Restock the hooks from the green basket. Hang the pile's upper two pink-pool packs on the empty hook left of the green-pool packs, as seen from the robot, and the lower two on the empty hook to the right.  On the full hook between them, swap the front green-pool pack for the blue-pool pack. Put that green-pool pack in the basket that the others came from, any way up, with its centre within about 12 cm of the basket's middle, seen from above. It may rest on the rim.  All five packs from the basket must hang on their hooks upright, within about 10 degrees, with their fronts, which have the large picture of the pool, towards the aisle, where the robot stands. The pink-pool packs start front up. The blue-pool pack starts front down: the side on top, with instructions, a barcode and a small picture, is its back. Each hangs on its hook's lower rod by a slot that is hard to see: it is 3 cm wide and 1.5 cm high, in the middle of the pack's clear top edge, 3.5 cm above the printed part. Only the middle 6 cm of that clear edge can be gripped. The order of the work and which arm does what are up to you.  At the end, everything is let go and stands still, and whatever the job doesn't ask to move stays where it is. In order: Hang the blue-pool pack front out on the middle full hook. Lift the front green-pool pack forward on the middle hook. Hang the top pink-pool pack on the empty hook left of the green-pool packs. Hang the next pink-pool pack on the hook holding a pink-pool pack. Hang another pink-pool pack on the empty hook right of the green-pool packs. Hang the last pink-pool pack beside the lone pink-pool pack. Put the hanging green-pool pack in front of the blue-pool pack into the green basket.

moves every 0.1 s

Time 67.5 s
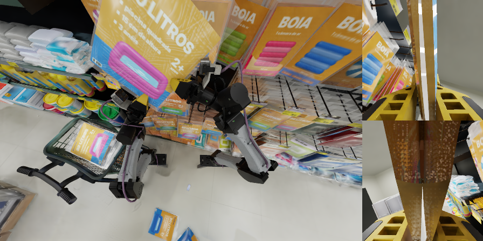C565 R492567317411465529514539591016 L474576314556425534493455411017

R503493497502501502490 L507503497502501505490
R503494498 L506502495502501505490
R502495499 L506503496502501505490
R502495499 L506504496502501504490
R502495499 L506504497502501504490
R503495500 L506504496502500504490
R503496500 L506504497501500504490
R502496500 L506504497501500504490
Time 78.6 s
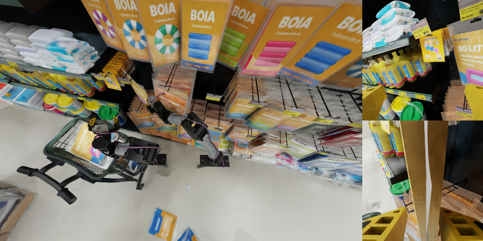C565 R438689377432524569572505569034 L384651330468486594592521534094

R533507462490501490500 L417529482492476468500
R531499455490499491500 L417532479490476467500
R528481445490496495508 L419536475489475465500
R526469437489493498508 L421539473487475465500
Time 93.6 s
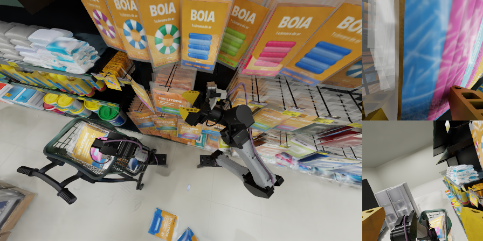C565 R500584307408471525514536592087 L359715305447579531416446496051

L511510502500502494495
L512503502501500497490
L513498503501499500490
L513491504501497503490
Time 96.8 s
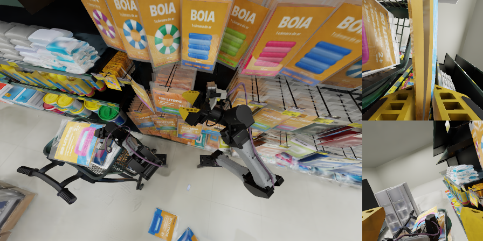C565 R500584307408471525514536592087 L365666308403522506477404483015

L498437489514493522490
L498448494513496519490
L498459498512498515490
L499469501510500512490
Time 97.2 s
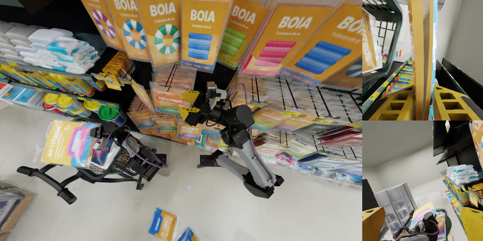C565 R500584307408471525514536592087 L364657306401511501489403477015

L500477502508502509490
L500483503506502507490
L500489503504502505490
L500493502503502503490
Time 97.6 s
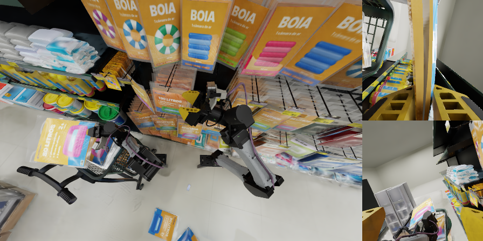C565 R500584307408471525514536592087 L364652306400505501495404472015

L500497502502502502490
L500500503
L500501503
L500503502
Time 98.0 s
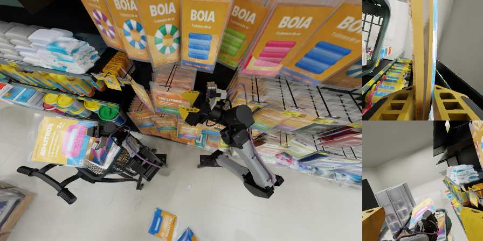C565 R500584307408471525514536592087 L364651306400502501497404471015

L500504502
L500504501
L500504500
L500504500
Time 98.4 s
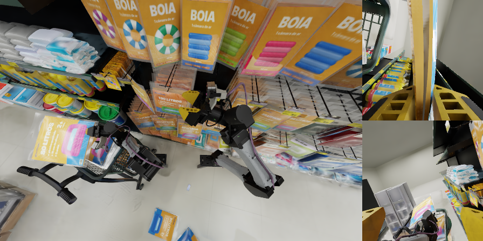C565 R500584307408471525514536592087 L364651306400502503497404471015

L500504500
L500504499
L510493504503505504490
L520483508506510509490
L533469513511516515490
L541458518515520520490
L547450523517525524490
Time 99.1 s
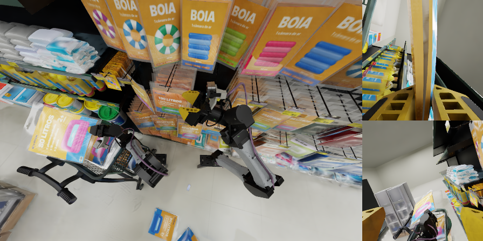C565 R500584307408471525514536592087 L373642309402489515505408461015

L551446525518528526490
L556444524518530527490
L560441523518531528490
L565439521517533529490
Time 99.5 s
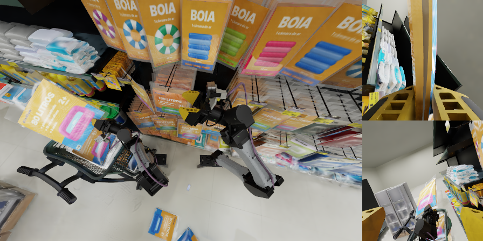C565 R500584307408471525514536592087 L386628315412465533512418444015

L568439519516533529490
L572440516514534530490
L575440514513534531490
L579438510511533533490
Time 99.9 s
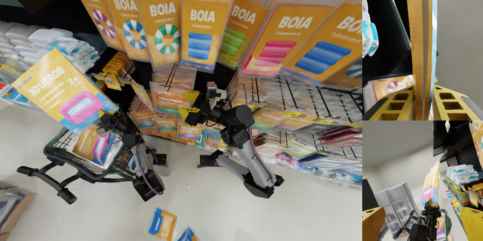C565 R500584307408471525514536592087 L407610321441437550509433426015

L583436506512532535490
L586440500510531537490
L587446498509529538490
L587454495507527539490
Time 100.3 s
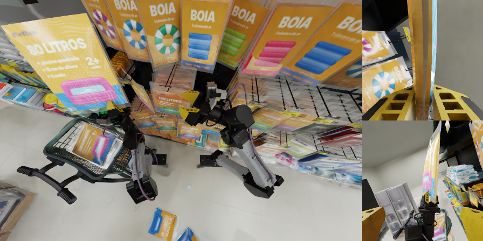C565 R500584307408471525514536592087 L432591319482415550504449414015

L586463497505525539490
L581473500502523538490
L577481503499521536490
L567488506496519533490
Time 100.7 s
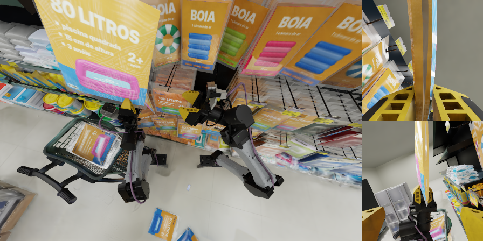C565 R500584307408471525514536592087 L458578311529411536499462407015

L560493509494518529490
L548498514491515523490
L540501520489513519490
L524505528486507511490
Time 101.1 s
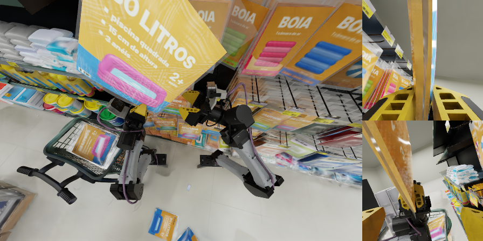C565 R500584307408471525514536592087 L473575302557420521494471404015

L510507536483503504490
L501508541481500499490
L496506542480499496490
L495504541481499494490
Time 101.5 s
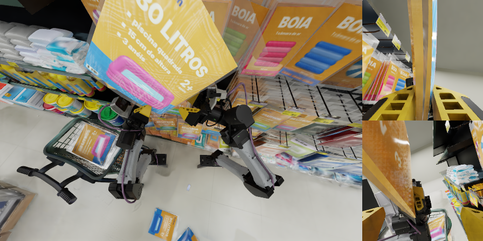C565 R500584307408471525514536592087 L478576302565426518494471404015

L494503539481498493490
L493502537483498493490
L492501531485498494490
L493501524488498494490
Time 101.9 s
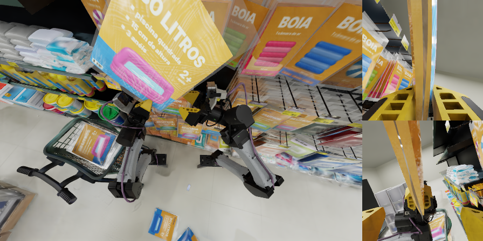C565 R500584307408471525514536592087 L477576309563427526494462408015

L495500516491499495490
L497500507495500497490
hold
L501500495
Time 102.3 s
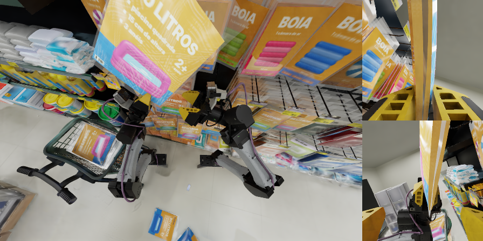C565 R500584307408471525514536592087 L476576314559426534493454411015

L502500493503501502490
L502500494503501502490
L502500495502501502490
L502501494502501502490
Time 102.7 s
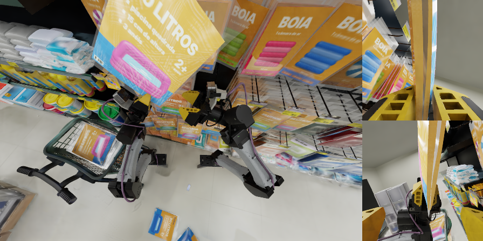C565 R500584307408471525514536592087 L475576313559426533493455411015

L502501496
L502502498
L502502500
hold
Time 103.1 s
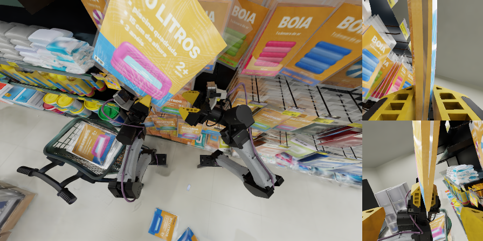C565 R500584307408471525514536592087 L476576312560426531493456410015

L500501502
L500501503
L499501503
L499500502
R497492503 L499500502
R495485506500501502500
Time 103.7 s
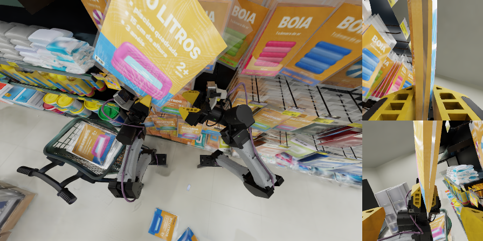C565 R500584307408471525514536592087 L476576312561427531493456410015

R492476510500501503492 L500500502
R490475513500502504492
R489472516499503505491
R490471516499503505495
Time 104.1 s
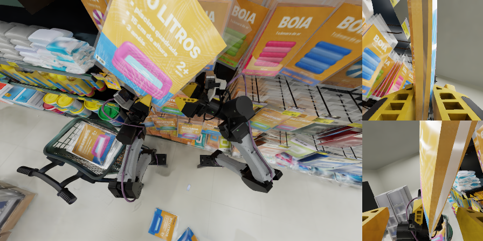C565 R497574311409467525513535593076 L476577313561427532493455411015

R491472515499503506493
R491475515499503505500
R495481509499503504483
R497485507499502504485 L502501498
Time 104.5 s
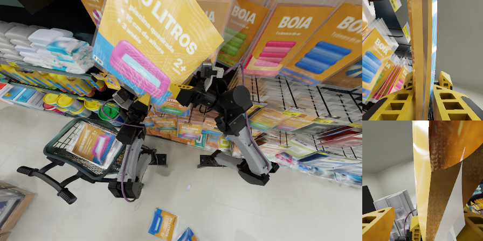C565 R494568315410465526513536592064 L475576313558426533493455411015

R499493505499502502460 L504502498501501503490
R499497504499501502460 L504503498501501503490
R499498503499501501460 L504503498501501503490
R499497501500500501478 L504503498501501503490
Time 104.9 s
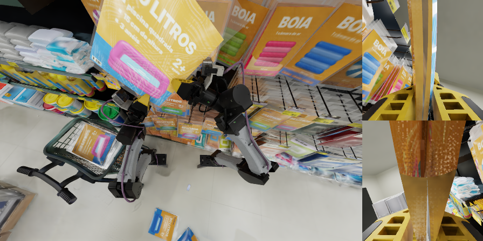C565 R494567316411464528514537592016 L475575313557425532493456411015

R499497501500500501484 L504503498501501503490
R499497501500500501485 L504503498
R499497500500500501485 L504503498
R499497500 L504502498
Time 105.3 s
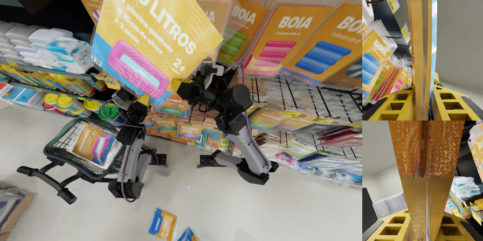C565 R493567316411464528514537592015 L475575313557425533493456411015

R499497500 L503502498
R500498501 L503502498
R500498501 L504502498
L504502498
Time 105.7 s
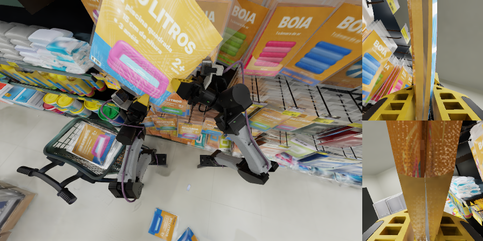C565 R493567316411464528514537592014 L474575313557425533493456411015

R501498500 L504503498
L504502498
L504502498
R501498501 L504502498
L504502498501501503521
R501498501 L504502498501501503521
R501498501 L503502499500501502516
R505494498504502502490 L496498506496499496500
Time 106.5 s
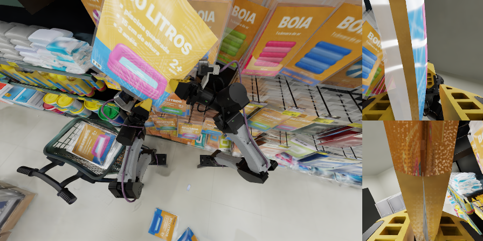C565 R492568317410467528512541590014 L478577310564429528495459409035

R507492497505503503490 L493496507496499494500
R507492497505503503490 L493496507496499494500
R510488498505503503490 L485504506495497489514
R513485499505503503490 L477512503495495484514
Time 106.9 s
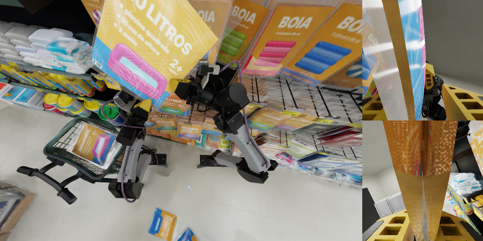C565 R492568317410467528513541590015 L476577310561427529494459409045

R517480498504501503490 L470524505494491481520
R520475497504500503490 L466531507494489480513
R517476493504499503490 L463534513496479488510
R510482489504497502490 L461538524496471495500
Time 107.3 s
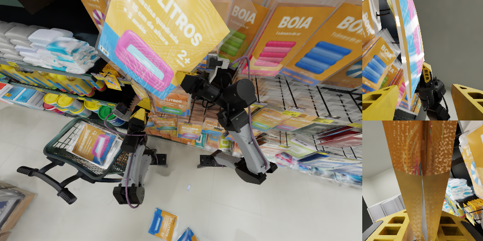C565 R497564321413465533518539590016 L469585308548420535497458409062

R502490486502495501490 L460543532494464503505
R500493487502494500490 L460546532493462508500
R498496489501495500490 L460548528491461512505
R496498490501495499490 L460550525490462515500
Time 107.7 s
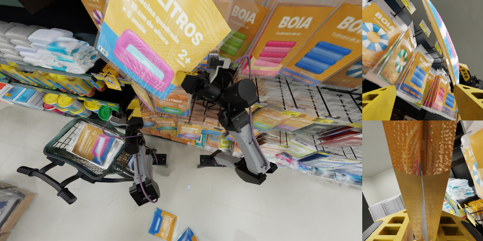C565 R497564320412464532517539591016 L456597318532424557536454419068

R484513496501496497490 L459551522488462517506
R472528502502497494490 L458553521486463517500
R458547511502499490490 L456553516484463518505
R451560520501502488490 L456552512483464519500
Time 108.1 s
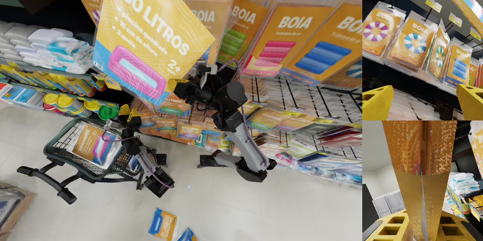C565 R489572319408470527514537592016 L441613324513437577578458453075

R446566526501506487490 L453553508482464520505
R446567526503508487490 L453554506480466520500
R448564523506509488490 L453554504480467521506
R451560519509509489490 L453552503479469523500
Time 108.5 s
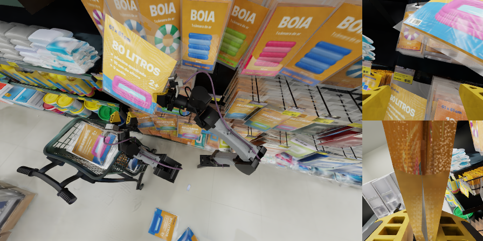C565 R472597326405489531524539589016 L428624325495450586595471489081

R453555517511509490490 L455549503479472526505
R454552515513508491490 L457546504479475529500
R456550514513508492490 L463540508481481532505
R457550513514508493490 L468533512482486535500
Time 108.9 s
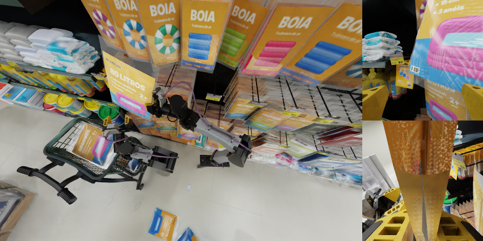C565 R455626332408509538539528588016 L413639327482465592598503520087

R458551513513508493490 L473523515485492535506
R458550514513508494490 L478512516487496536500
R460550515512509495490 L484506515490499529500
R462549516512509496490 L490505513493501523500
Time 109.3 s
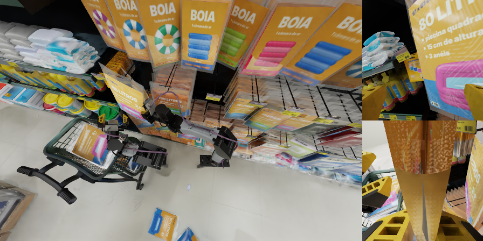C565 R443650336413522545548517586016 L406643331487472595592531522092

R465546517510510498490 L495505508495501514500
R467543518509511499490 L496506504497500506500
R471534519508512502490 L497505501
R472524520507512505490 L497504501
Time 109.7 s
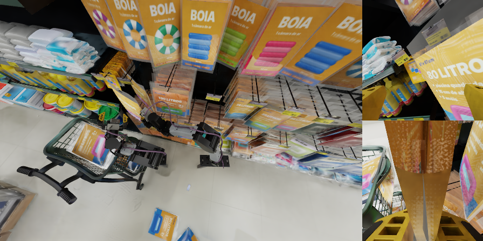C565 R434681341424536555560504580016 L405643333492473596587545520092

R475505520507511509490 L496504501
R477490520507510512490 L496504501
R483476518507507515490 L496503500
R487471517507504516490 L497502500
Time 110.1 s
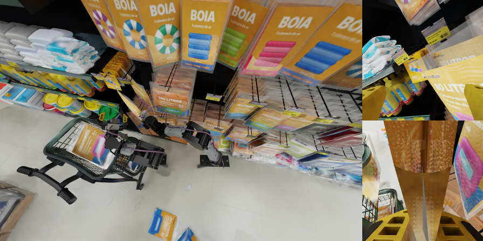C565 R431693345431538562567499575016 L405644333492474596587544520092

R491471514506502515490 L497502500
R492474513505501514490 L498501500
R492475510504500513490
R493475509504500512490
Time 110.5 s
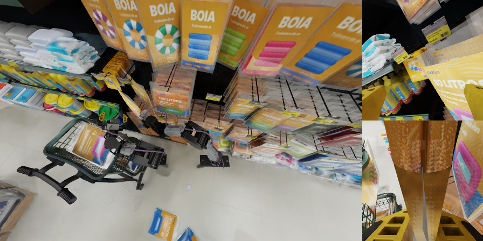C565 R430693348431535563568500574016 L405644333491474596588543519092

R492474506504499511490
R491473503504499511490
R491473503503499511490
R491474502503499511490
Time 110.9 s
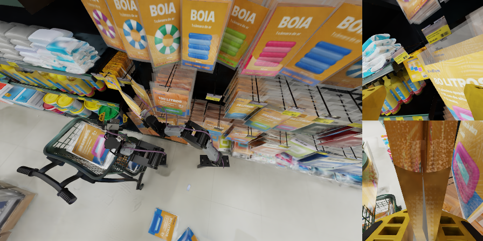C565 R430692348431533564568501573016 L405644333491474596588543519092

R492475502503499510490
R493478502503499509490
R495484501502499506490
R497492500501499503490
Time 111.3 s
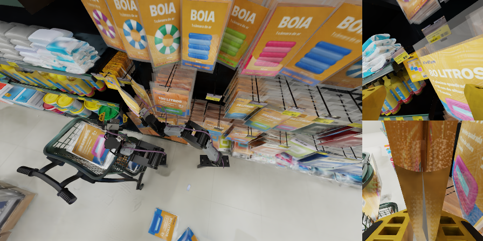C565 R428686349428525565568504574016 L405644333491474596588543519092

hold
R500503499
R501504499
R501504499
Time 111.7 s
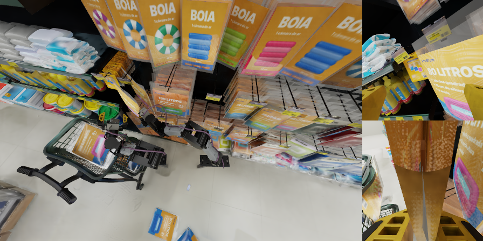C565 R427685349428524564567504574016 L405644333491474596588543519092

R501504500
R504504504
R506505509498499498490
R508506515
R510507518
R511507520498498498490
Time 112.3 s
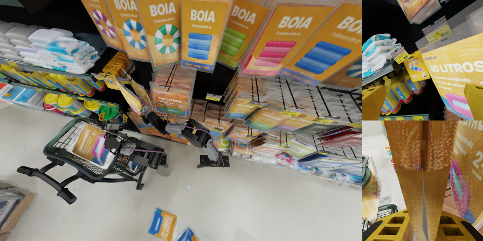C565 R430686354427525564567506574016 L405644333491474596588543520092

R510508519498497497490
R508509517498497497490
R505509516498497497490
R503507514499497497490
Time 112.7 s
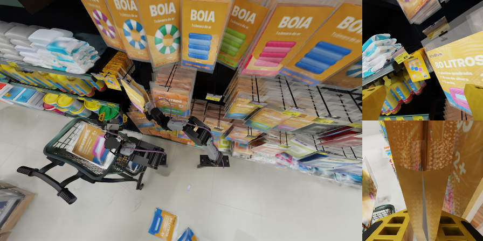C565 R434687361427526564567507574016 L405644333491474596588543520092

R502506513499497497490
R502504513500498498490
R502503514
R501506512
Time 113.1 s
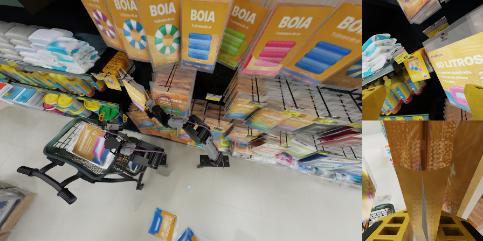C565 R435688366426527562566508575016 L405644333491474596588543520092

R501508509
R500511505
R499513502
R498513500
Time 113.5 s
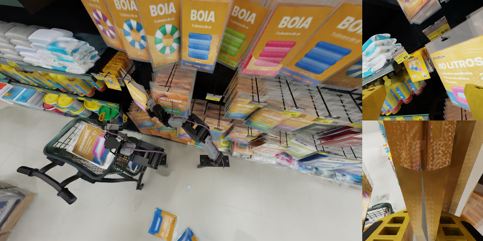C565 R436691368427528563567507574016 L405644333491474596588543520092

R498514499
R500513504
R502511509
R504510512501501496490
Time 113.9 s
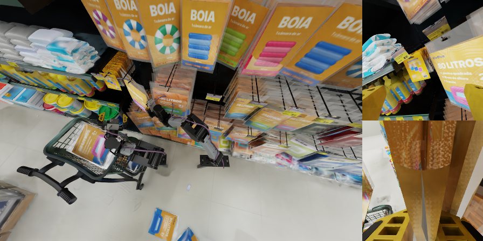C565 R435692370426525562566508575016 L405644333491474596588543520092

R505508515502504495490
R506507514502506493490
R506506512503508493490
R505506509502507493490
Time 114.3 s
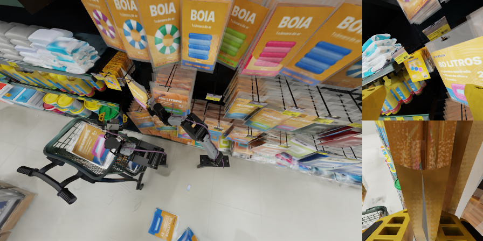C565 R436692373429526566569505572016 L405644333491474596588543520092

R504506506501505494490
R504506504501504495490
R503506503501503496490
R503506502500502496490
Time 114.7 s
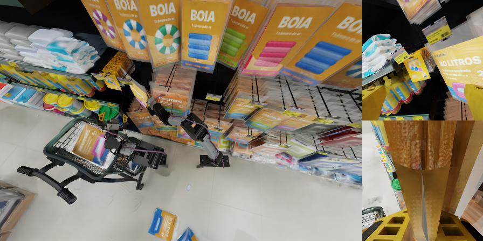C565 R436692374431526567570503571016 L405644333491474596588543520092

R503506502500502496490
R502506502500502497490
R502506501500502497490
R502506501
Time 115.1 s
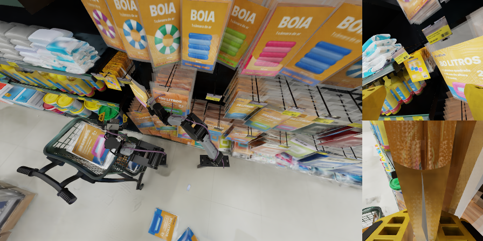C565 R437692374432526568571502570016 L405644333491474596588543520092

R502506501
R502506501
R501506500
R501506499
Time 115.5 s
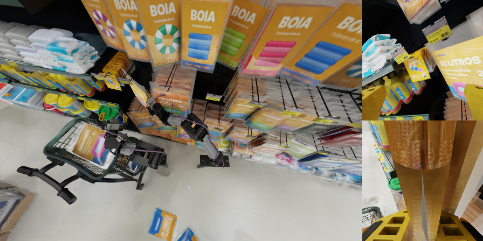C565 R437692375433527569572501570016 L405644333491474596588543520092

R500506499
R501506499499499499517 L502504513500504495500
R501506499499499499517 L504507526500509490500
R507506491497499497518 L506512541498513483491
R516510486495500494500 L504516549496514478491
